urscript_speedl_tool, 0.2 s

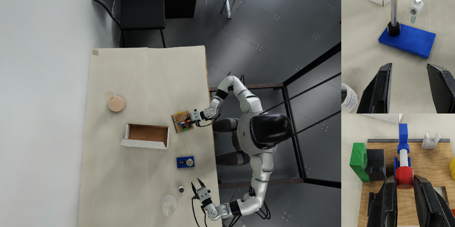R 99 1110 236, -80 56 -22, -27 0 96, 16. L 133 1061 -107, -38 47 80, 90 -2 44, 33. Camera 1143, 0 97 25, 100 0 0

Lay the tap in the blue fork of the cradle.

speedl(in_tool([-0.022, -0.001, 0.016, 0.00, 0.00, 0.00]), a=5) # right
rq_move(251) # right
speedl(in_tool([0.000, 0.000, 0.000, 0.00, 0.00, 0.00]), a=5) # left
rq_move(152) # left
